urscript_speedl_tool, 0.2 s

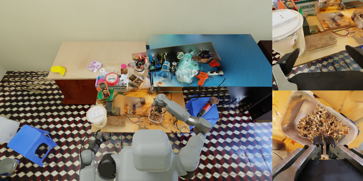R 190 1324 605, -2 100 6, 33 6 -94, 8. L -272 1242 392, 25 58 77, 96 -4 -28, 100. Camera 1421, -1 84 54, 100 1 0

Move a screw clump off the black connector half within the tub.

speedl(in_tool([0.002, 0.003, 0.009, -0.08, 0.03, -0.70]), a=5) # right
rq_move(229) # right
speedl(in_tool([0.000, 0.000, 0.000, 0.00, 0.00, 0.00]), a=5) # left
rq_move(0) # left
